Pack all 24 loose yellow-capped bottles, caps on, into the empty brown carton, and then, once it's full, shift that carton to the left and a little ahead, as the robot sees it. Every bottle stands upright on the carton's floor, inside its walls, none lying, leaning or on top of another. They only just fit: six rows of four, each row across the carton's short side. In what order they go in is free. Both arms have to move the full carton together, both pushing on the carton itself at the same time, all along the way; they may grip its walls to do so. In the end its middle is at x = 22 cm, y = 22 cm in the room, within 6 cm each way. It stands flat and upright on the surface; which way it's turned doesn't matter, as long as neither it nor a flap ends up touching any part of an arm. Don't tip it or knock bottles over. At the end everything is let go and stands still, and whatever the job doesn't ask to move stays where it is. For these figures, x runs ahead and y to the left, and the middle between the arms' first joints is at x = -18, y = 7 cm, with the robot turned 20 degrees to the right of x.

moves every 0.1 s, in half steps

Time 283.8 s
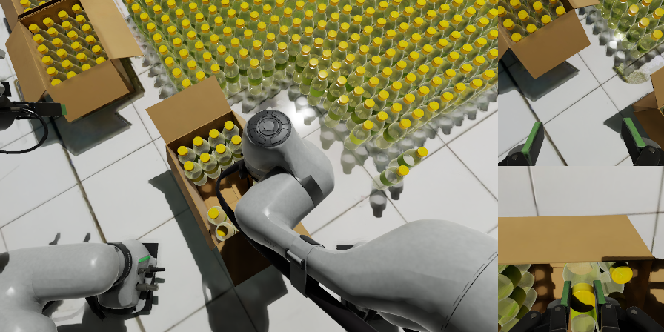C574 R503680295498600499549500413030e579564219 L379632329500588548600500499091e394589179

R510552499
R510546499
R510540501
R512532501
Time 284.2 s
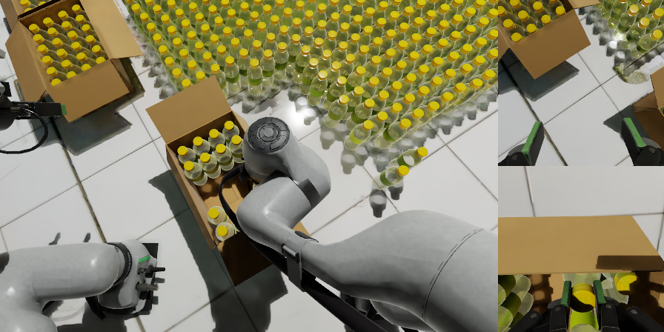C574 R502686295498600498550500413030e577563222 L379632329500588548600500499091e394589179

R512528501
R512526501
R512526501
R514520499504502496490
